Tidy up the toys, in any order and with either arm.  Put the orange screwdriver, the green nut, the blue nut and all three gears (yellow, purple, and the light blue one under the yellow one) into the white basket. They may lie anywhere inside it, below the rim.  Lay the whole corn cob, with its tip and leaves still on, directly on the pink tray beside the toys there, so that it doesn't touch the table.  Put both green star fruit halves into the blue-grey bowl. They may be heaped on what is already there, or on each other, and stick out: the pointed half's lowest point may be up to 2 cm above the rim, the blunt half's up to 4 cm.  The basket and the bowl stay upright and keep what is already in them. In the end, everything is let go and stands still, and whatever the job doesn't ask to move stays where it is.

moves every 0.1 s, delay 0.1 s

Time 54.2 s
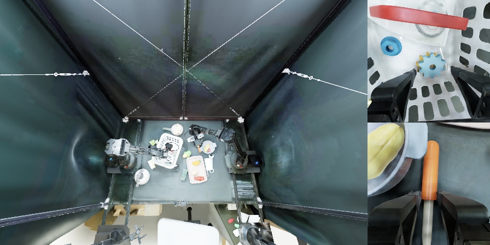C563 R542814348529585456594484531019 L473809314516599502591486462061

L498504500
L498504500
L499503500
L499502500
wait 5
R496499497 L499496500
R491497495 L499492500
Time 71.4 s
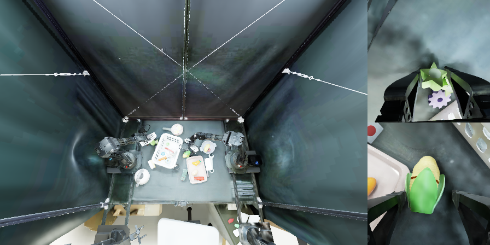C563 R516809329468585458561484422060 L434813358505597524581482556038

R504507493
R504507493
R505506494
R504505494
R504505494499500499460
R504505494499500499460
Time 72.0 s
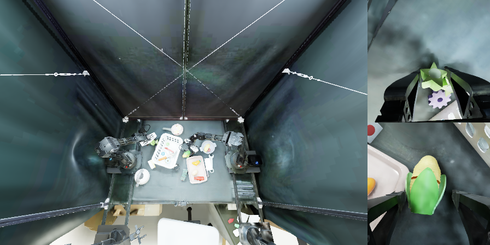C563 R516809329468585458561484422054 L434813358505597524581482556038

R505505494500500498460
R505505494500499498460
R506506494500499498460
R505505494
R505506494
R505505494
R505506494
R505505494
R505505494
R505505494
R505505494
R506503495
R507501496
R508498497
R510495498
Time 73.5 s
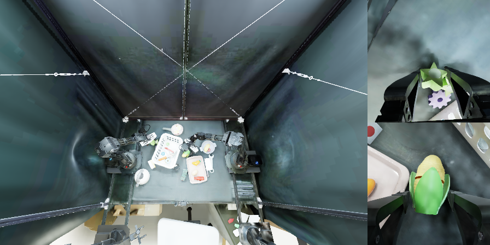C563 R516809329467585458560484422048 L434813358505597524581482556038

R513490498500496498490
R514485498501494498490
R520481492502489498490
R523479487503485499490
R526480479503481499490
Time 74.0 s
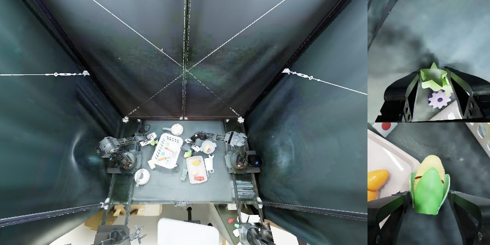C563 R521805328473586456567484428048 L434813358505597524581482556038

R528481473502478498490
R528483469501477498490
R528483468501477498490
R529485468500477499490
R530486468500477499490
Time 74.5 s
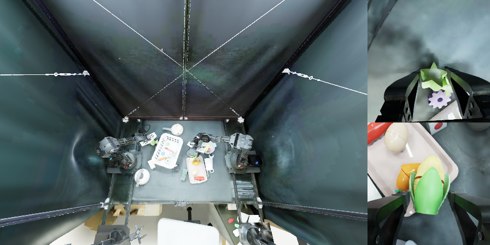C563 R531796319488587452587486452047 L434813358505597524581482556038

R530491467499477499490
R529494466498477498490
R527503466497478498490
R523508469497481499490
R519509475498486499490
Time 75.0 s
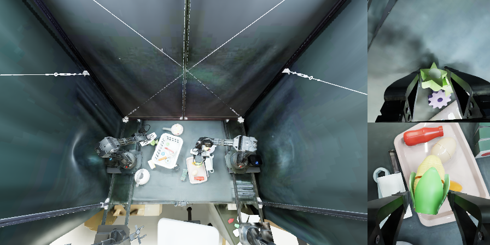C563 R541793307502586449597486481047 L434813358505597524581482556038

R515511480498490498490
R511512484499493498490
R510514486499495498490
R509514487499496497490
R509512490499497497490
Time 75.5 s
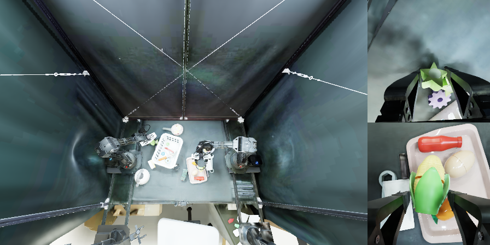C563 R545796300509585449599487496047 L434813358505597524581482556038

R508511491499498497490
R508511492499498497490
R508511491499498497490
R508511491499499498490
R509510491
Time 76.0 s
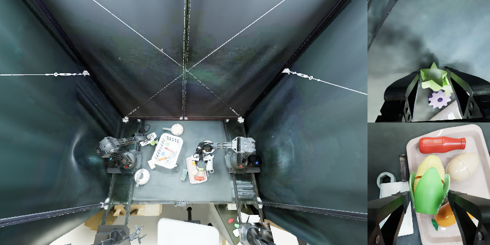C563 R545799299510585448599487497047 L434813358505597524581482556038

R509510492499499497490
R508508493499498497490
R508507494500498497490
R508505495500499497490
R507505495
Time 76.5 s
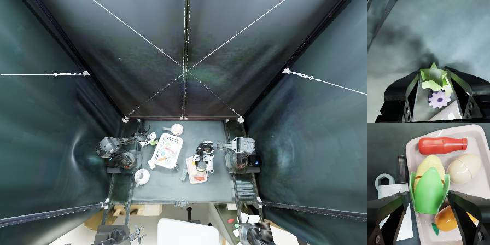C563 R545800298510585448599487497047 L434813358505597524581482556038

R508505495499499497490
R508505495499499497490
R508505496500499497490
R508505496500499497490
R508505496500499497490
R507505496
R507505496
R507505496
R508505496500499497490
R508505496500499497490
R506504497
R506504497
R506504497
R505504497
R505503497
R505503498
R505503498
R505503498
R504503498
R504503498
R504503498
R504503498
R503503498
R503503498
R503502498
R503502498
R503502498
R504507498 L500497500
R504512498 L500495499
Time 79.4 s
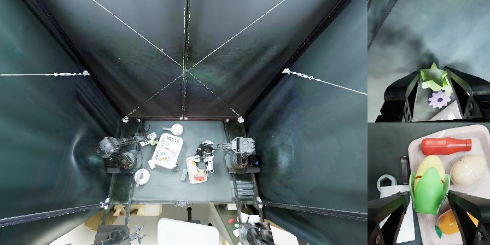C563 R547801297511585448599486498047 L434813358505597524581482556038

R504516498 L500492499
R504517497 L501490499
R503514498 L501488498
R503512497 L503485498500502499490
R503508498 L504479497500503499490
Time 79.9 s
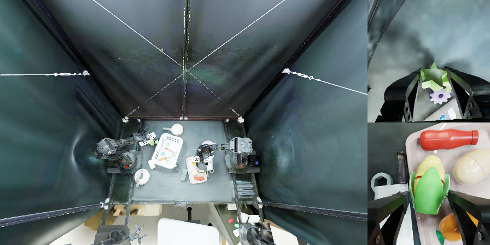C563 R547807297511585449599485497047 L432810357504597523581483556038

R503505498 L504474496500504499490
R503503498 L505467494501507498490
R502502498 L507461492501509497490
R502501498499499500514 L511459491501510496490
R502501499499499500510 L514459490500511496490
